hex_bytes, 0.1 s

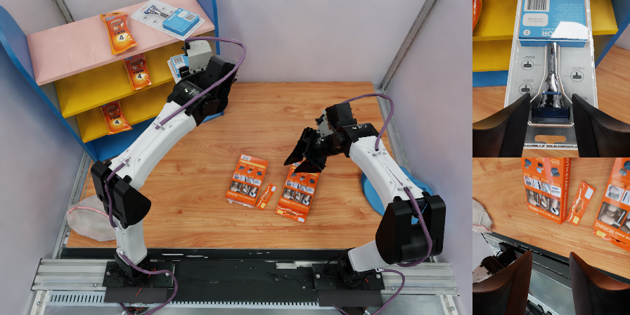R 154 794 446, -55 79 27, 75 61 -26, 41. L -120 632 608, -36 37 86, 92 1 39, 43. Camera 965, -2 86 51, 100 2 0

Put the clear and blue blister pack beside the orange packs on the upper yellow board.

8008008008008008008DC81680885C800800800FFF
